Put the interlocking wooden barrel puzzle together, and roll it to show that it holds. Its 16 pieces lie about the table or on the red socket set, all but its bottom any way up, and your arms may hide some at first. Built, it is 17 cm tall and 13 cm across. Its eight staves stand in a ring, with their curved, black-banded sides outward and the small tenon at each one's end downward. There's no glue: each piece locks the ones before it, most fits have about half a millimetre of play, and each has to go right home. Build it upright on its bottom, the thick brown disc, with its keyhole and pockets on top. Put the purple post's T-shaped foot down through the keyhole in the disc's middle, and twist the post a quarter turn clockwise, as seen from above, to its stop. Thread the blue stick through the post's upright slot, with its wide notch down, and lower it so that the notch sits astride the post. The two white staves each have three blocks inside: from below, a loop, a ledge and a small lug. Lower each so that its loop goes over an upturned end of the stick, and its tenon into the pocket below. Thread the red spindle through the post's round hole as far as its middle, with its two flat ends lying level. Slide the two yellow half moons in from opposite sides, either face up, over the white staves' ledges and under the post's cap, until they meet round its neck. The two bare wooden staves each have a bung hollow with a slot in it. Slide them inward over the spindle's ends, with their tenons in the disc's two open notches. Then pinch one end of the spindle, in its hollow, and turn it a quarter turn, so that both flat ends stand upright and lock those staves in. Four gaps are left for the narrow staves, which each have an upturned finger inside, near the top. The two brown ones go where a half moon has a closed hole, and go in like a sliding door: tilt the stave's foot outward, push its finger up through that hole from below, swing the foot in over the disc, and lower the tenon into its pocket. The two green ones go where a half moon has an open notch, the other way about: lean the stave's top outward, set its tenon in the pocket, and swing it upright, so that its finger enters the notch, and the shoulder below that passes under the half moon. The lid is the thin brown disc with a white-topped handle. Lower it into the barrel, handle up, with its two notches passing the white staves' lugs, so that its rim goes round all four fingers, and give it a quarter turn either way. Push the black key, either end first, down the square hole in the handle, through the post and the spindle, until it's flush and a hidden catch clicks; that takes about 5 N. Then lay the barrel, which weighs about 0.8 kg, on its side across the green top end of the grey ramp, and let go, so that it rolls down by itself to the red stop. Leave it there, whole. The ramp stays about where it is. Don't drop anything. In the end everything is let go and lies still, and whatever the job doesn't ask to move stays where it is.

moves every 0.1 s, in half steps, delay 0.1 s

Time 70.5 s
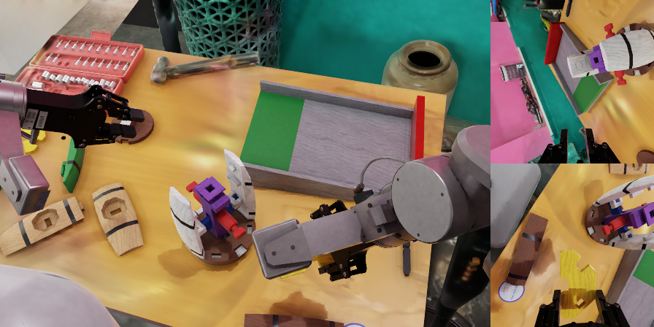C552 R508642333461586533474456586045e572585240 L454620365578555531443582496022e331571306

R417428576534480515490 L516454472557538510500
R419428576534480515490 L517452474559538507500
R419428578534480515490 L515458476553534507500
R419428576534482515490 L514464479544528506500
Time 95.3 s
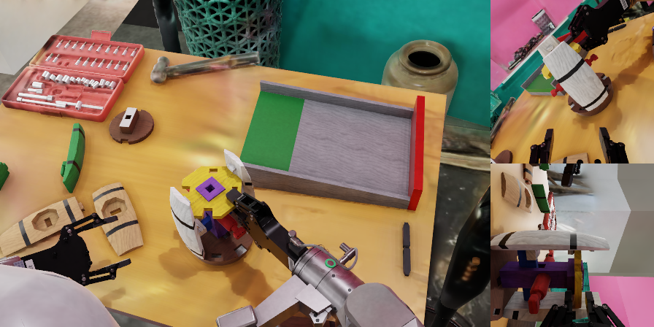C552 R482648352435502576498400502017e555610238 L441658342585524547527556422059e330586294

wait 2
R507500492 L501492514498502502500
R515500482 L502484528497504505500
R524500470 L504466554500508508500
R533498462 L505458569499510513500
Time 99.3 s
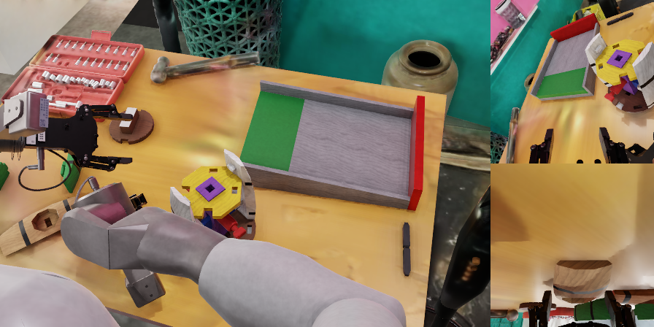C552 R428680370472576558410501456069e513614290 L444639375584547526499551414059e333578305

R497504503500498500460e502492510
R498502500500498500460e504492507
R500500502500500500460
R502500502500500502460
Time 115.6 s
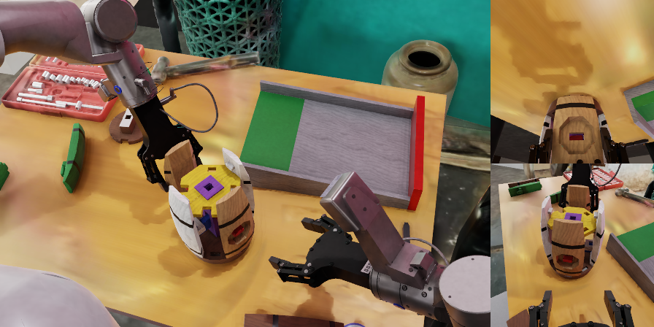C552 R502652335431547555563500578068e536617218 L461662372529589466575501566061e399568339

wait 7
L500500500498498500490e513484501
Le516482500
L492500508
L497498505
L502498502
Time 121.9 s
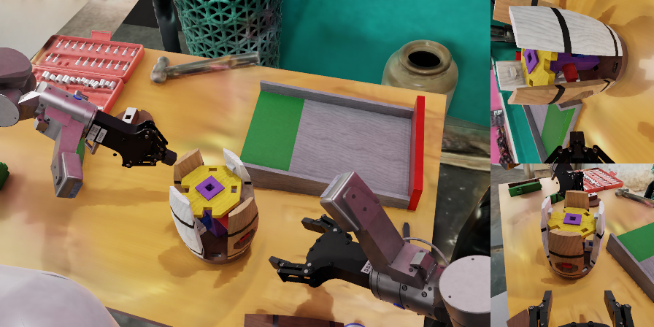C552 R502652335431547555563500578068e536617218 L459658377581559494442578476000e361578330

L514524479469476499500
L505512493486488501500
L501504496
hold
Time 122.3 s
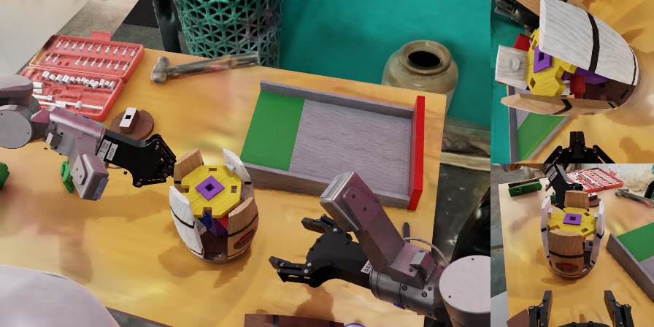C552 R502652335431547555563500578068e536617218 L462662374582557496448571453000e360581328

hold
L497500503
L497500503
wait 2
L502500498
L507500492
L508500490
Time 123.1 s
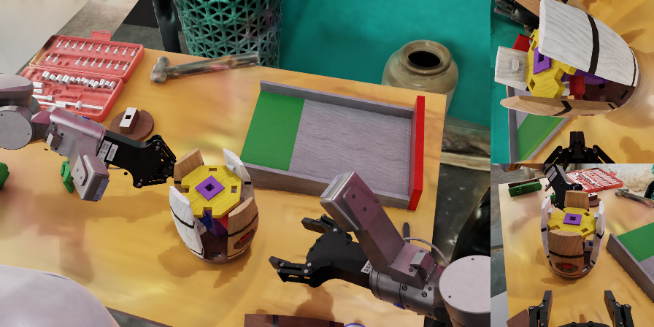C552 R502652335431547555563500578068e536617218 L462662374582558496448571453000e359581328

L508500490
L508500488
L508500488
L508500488
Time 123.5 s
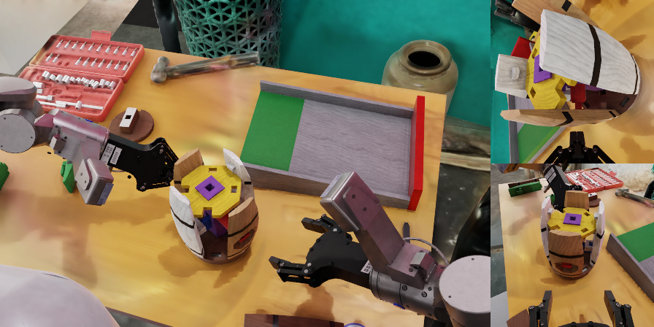C552 R502652335431547555563500578068e536617218 L464662372582558496448571453000e359581328

L508502488
L506502490
L503502495
hold
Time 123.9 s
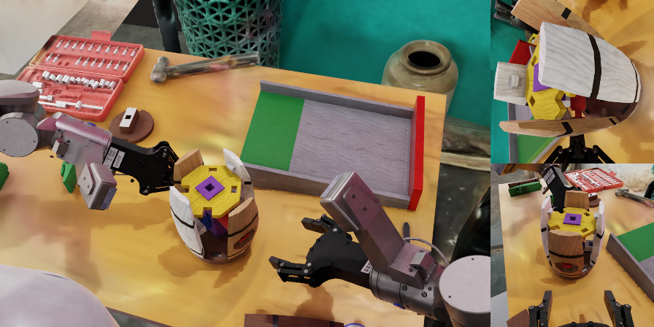C552 R502652335431547555563500578068e536617218 L465662370582558496448571453000e359581328

L498502500
L497502505
L497502503
hold
hold
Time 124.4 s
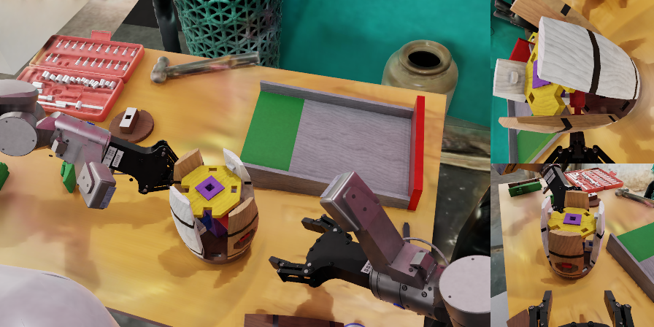C552 R502652335431547555563500578068e536617218 L465662371582558497448571453000e359581328

hold
R496504499493506514500 L492494500
R492506500484510528500 L482488500
R490514500469518546460 L468478503
R486516503462524560460 L462470504
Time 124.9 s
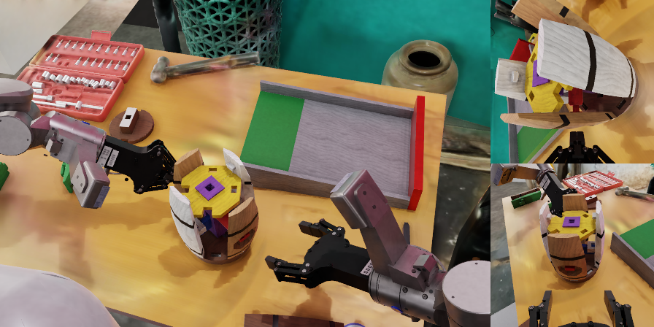C552 R501652335427542555565517574062e534618219 L462661370582558496448571453000e356580327

R484518503459526564460e469516507 L455466500498496498500
R484518503459526564479e468514505 L449464493495490497500
R484522502459526563491 L450472470484474491525
R482522502457526565500 L456480450475460487525
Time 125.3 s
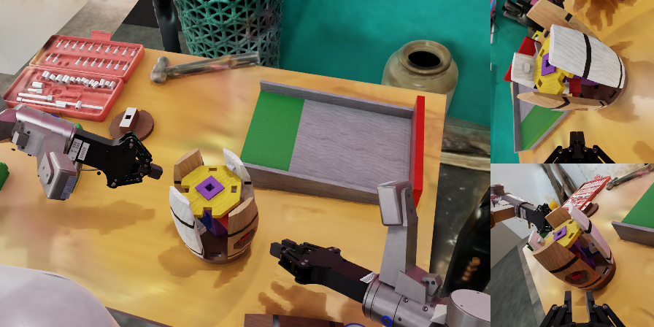C552 R498655335423523559557566549017e526622220 L453654369583556500453570447003e347576322

R482520502459526566500 L458490431468456487519
R484518503459526564500 L458490430468456487500e431492419
R486518503462524558500 L461490437473460488500e444492424
R486516501469522552500 L467488446477464489500
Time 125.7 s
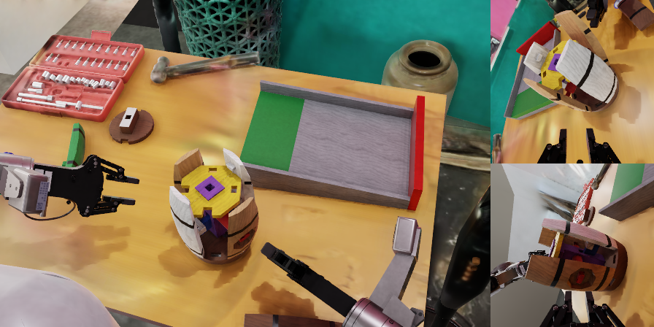C552 R494658336427506568524596517017e513625221 L444652358586549516481560422025e334573308

R489514498476516538500e466500493 L478490458482474492500
R493512497481512527500e490496490 L485494469487482495500
R495510495490504512500 L491498486493492497500
R493508495 L496502493
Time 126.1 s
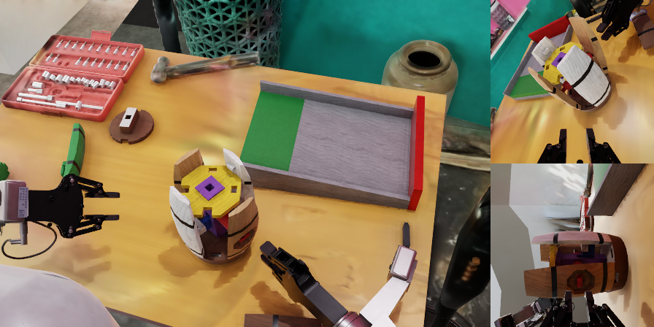C552 R493660337435500576500600500017e506625221 L440650351585547526498551414025e328571300

R495504497
R497502497
R497502497
R498502498
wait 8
R505494493
R509486486
R520474479e526486470
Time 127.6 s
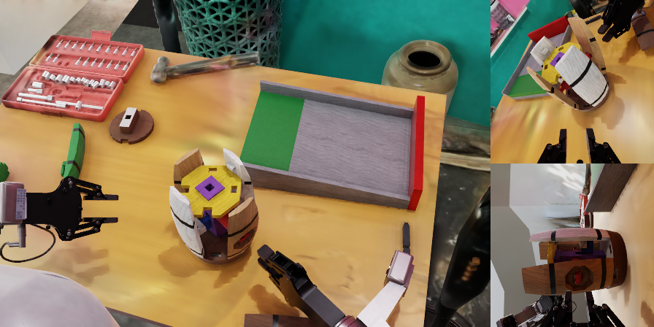C552 R493660335434500575499600499017e506625219 L440650351585547526498550414025e328571299

R525466476e534482462
R516470478499498494500
R507472486497498495500
R487488517496498493484e510498500
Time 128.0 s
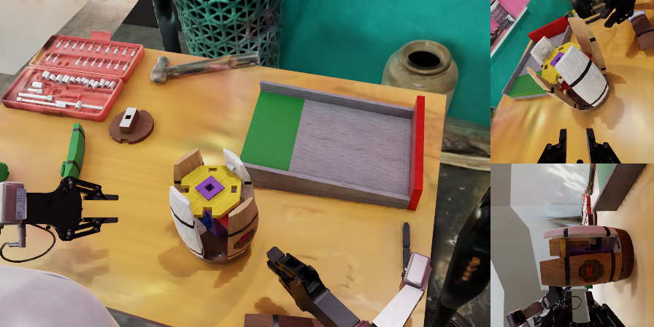C552 R496654331434501575500600498017e510622214 L440650351585547526498550414025e328571299

R466508542494498491484e512508518
R461510537496496493493
R474500530499498494500
R487500517
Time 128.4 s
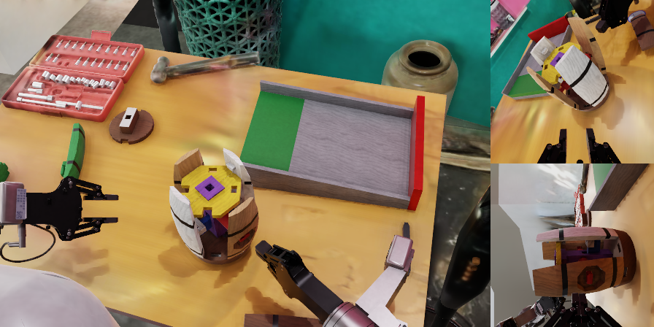C552 R491655337434508574505600493000e510623216 L440650351585547526498550414025e328571299

R496494509e519500502
R501496504e522498499
hold
hold
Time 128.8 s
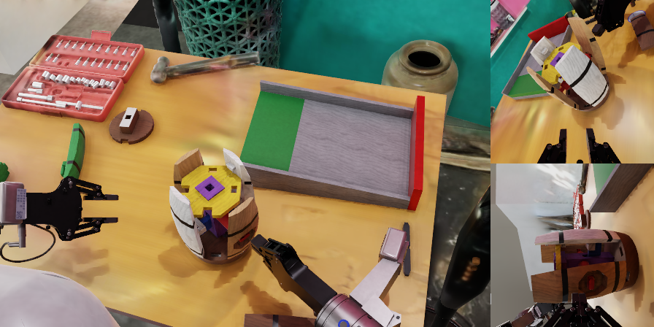C552 R490655339434509574506600493000e511623217 L440650351585547526498550414025e328571299

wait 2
R498498502
R495500507
R493498508e523498503
R494498510e527498502
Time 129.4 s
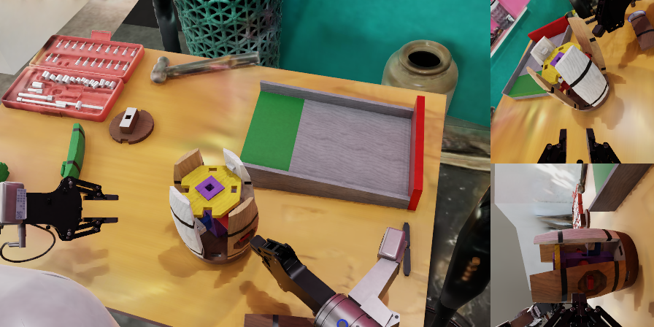C552 R489655339434509574506600493000e512623217 L440650351585547526498550414025e328571299

R495504503
R495502505
R498500509
R496498509e516500507
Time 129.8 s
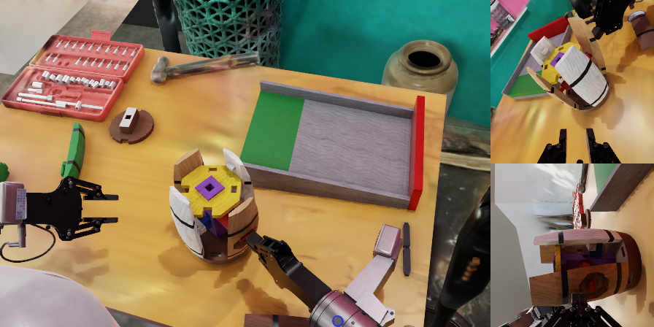C552 R488655340433509574506600493000e515623217 L440650351585547526498550414025e328571299

R496498509e517500504
R493502506
R496500509
R497500507
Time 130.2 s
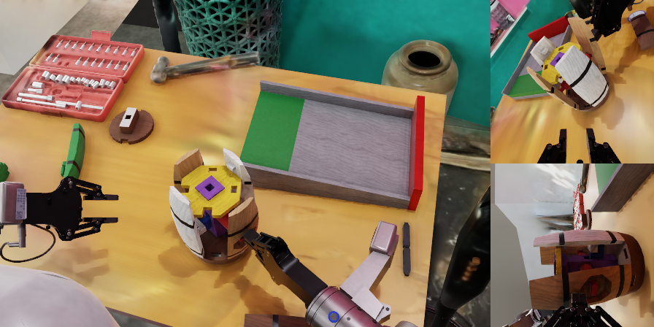C552 R487655341433509574506600493000e517623217 L440650351585547526498550414025e328571299

R497498507
R495498507e512500506
R495498507e513500505
R495500505
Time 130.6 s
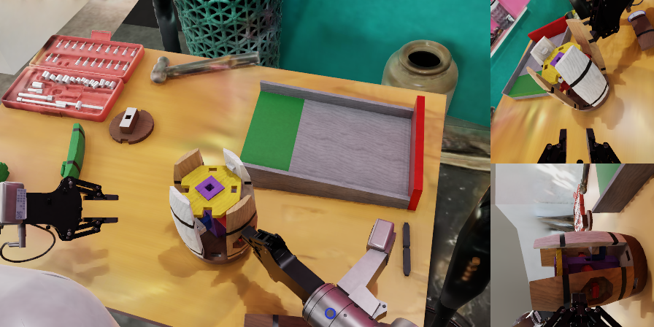C552 R486655342434509574506600493000e517623218 L440650351585547526498550414025e328571299

R496498509
R497498507
R497498507
R496498509
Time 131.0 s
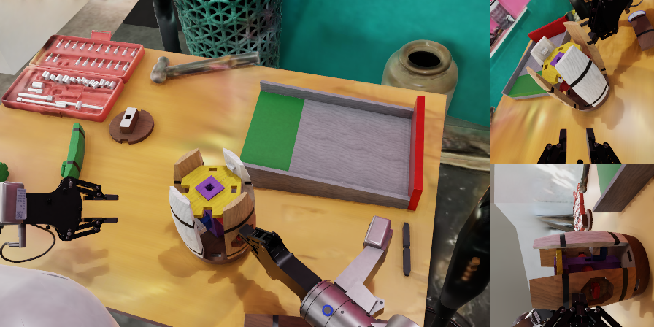C552 R485655343433509574506600493000e518623218 L440650351585547526498550414025e328571299

R497498507
R497498507
R496498509
R495498507
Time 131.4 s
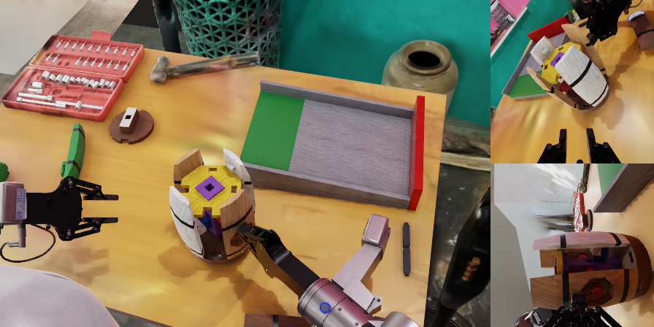C552 R485654344433509574506600493000e517623219 L440650351585547526498550414025e328571299

R499498504
Re509500504
Re509500504
hold
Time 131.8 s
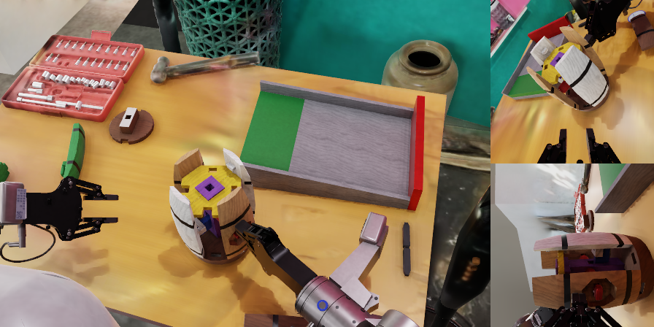C552 R484654344434509574506600493000e517624219 L440650351585547526498550414025e328571299

hold
hold
R509500494
R515500484
R526498472
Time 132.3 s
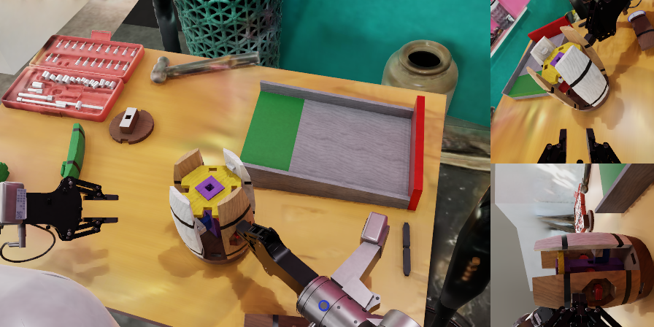C552 R485654344433509574506600494000e519623219 L440650351585547526498550414025e328571299

R533496464
R531512464503500505500
R526528470506500509500
R511546485502502510516
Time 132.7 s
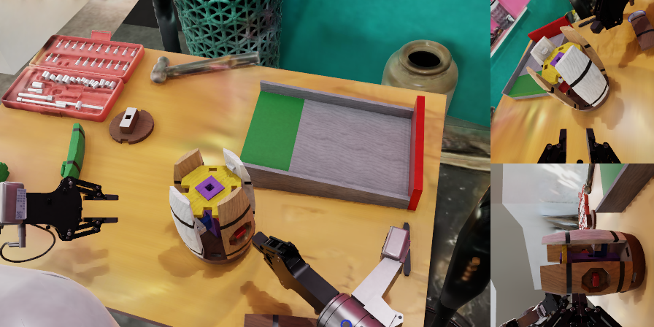C552 R492655337433503575502600497000e522621216 L440650351585547526498550414025e328571299

R495546503503502512516
R492524508502500508512
R497508505
hold
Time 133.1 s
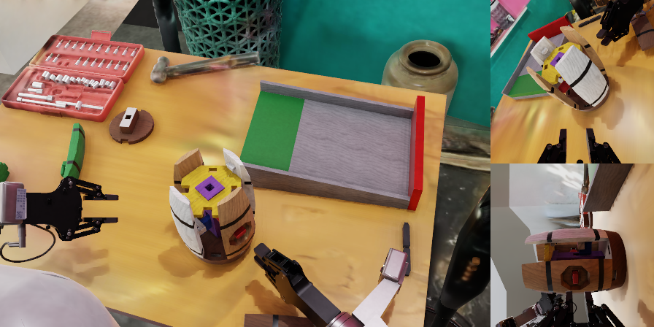C552 R491661337434499575497600498015e523622218 L440650351585547526498550414025e328571299

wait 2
R487500515503502495500
R474498530507502492500
R469494534505500497500
R474496530
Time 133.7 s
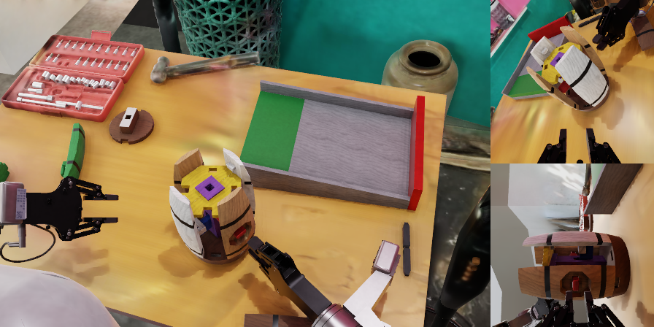C552 R488661341434500575500600500015e521623220 L440650351585547526498550414025e328571299

R480500523
R484498518
R488500511
R492500508
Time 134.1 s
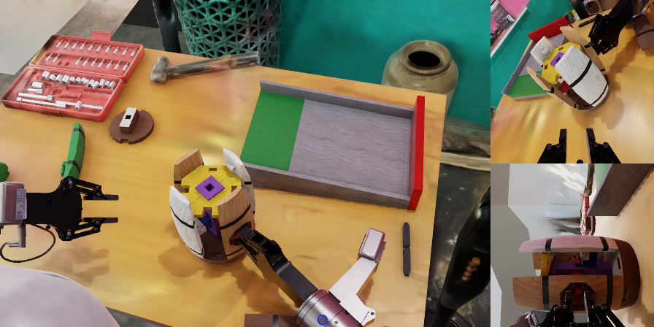C552 R484661345434499575500600501015e519625224 L440650351585547526498550414025e328571299

R497502503
hold
R498500500500500500485
R498500500500500500485
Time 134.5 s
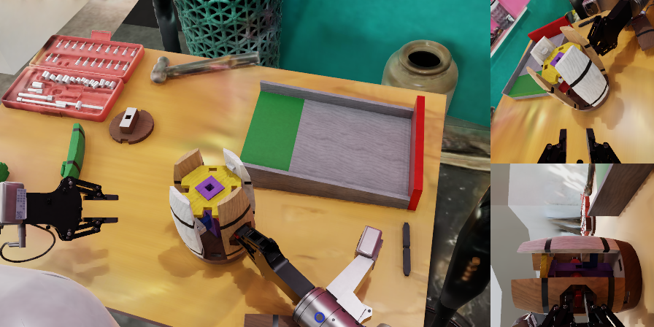C552 R484661346434499575500600501011e519625224 L440650351585547526498550414025e328571299

R498500500500500500493
R500500500500500500493
R500500500500500500493
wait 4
R500500500503500495493
R500500500508500490493
R498500498513498485493
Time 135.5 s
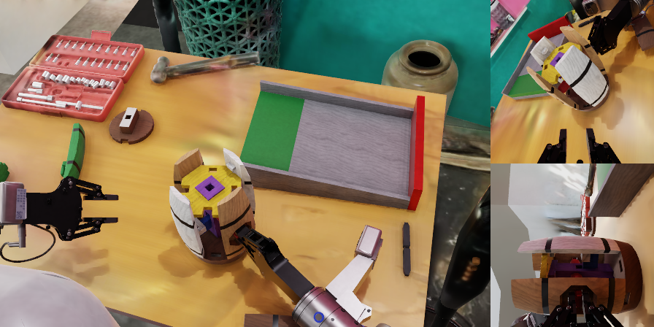C552 R484661346435499576503600504008e519625224 L440650351585547526498550414025e328571299

R500500498516498480493
R500500500523500472493
R500500498526500470493
R499502496531500464493
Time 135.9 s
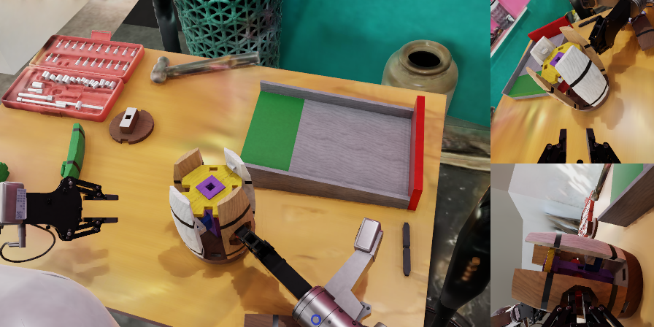C552 R484661346434499576519597517008e521624224 L440650351585547526498550414025e328571299

R500502498534500460493
R500502498539498454493
R500502498544498449493
R500502498544500449493
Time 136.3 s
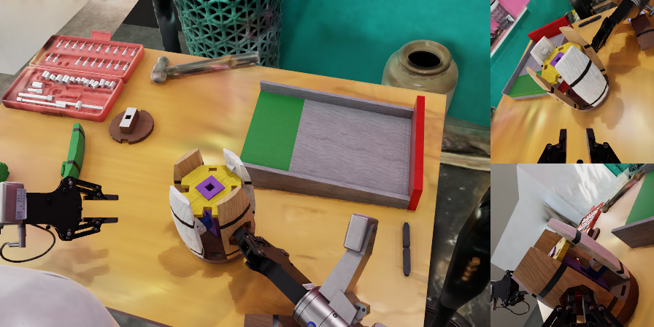C552 R484660346434499575548577542008e524624224 L440650351585547526498550414025e328571299

R500502498544500449492
R500502498542500450492
R500502498541500452492e494502501
R500502498537500457492e492502502
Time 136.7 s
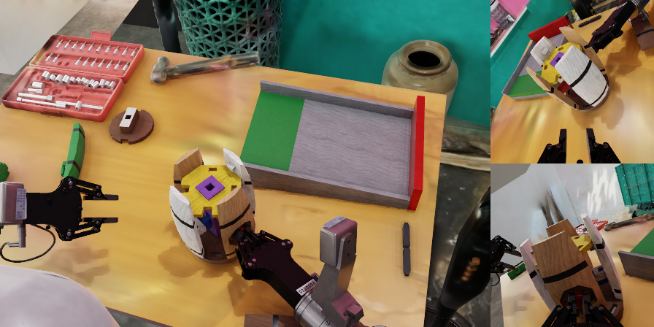C552 R483660346434500575570536562009e525624225 L440650351585547526498550414025e328571299

R502502500533500462492
R502504500523500472492
R502504500516500480492
R502502500508500490492
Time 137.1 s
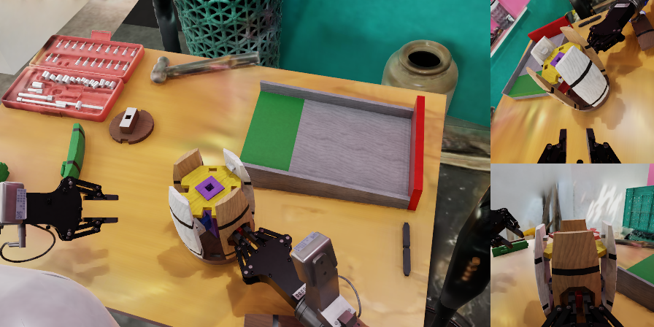C552 R483660346434500575575503566009e525624225 L440650351585547526498550414025e328571299

hold
hold
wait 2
R500502500500500500514
R500500500500500500507
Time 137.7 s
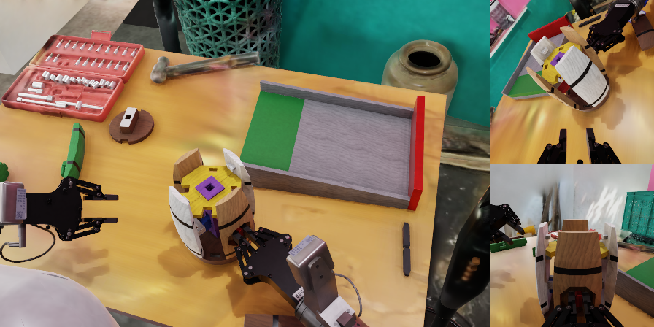C552 R483660346434500575575500566009e525624225 L440650351585547526498550414025e328571299

R507496492 L518506482491500504500
R513492485 L537512463479498507500
R523486472 L567512432467502509526
R529482465 L583514412460504515526
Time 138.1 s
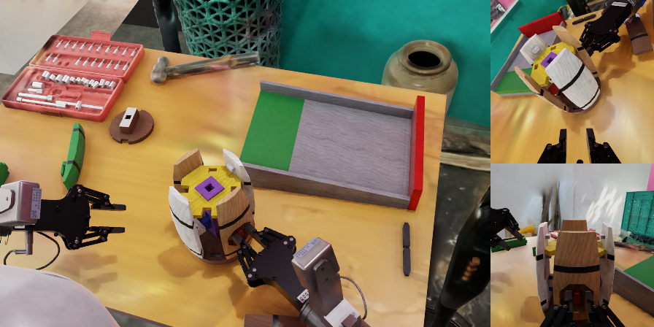C552 R485659344434500575575500566016e526623223 L444653345582553521498540408029e329572302

R537484463500500498500 L596512407467504516517
R541486464497500497500 L599512410472504514500
R556500494492502492500 L607516421480508519500
R568514522487502489500 L614520434486510521500e603576567
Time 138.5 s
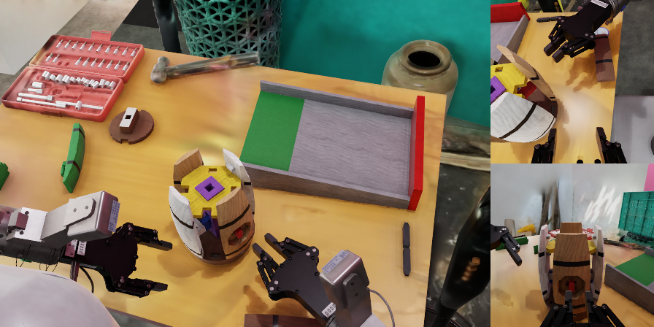C552 R494657338434503575575500566016e531619218 L461658328573568506494516401051e340580312

R574514537487502487500 L621518446489508523500e626582560
R574514539487504487500 L623520454487506523500
R565512535487504489500e520500526 L615518464488502521500
R558512530490502490500 L601522475492496518500
